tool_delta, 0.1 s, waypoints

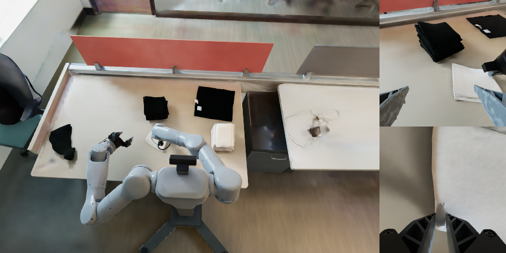R -172 1391 636, 8 96 27, -96 0 29, 9. L -413 1211 570, 35 58 74, 91 0 -42, 83. Camera 1414, 0 88 47, 100 0 0

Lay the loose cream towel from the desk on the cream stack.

R490509473501493500491 L500500500500500500501
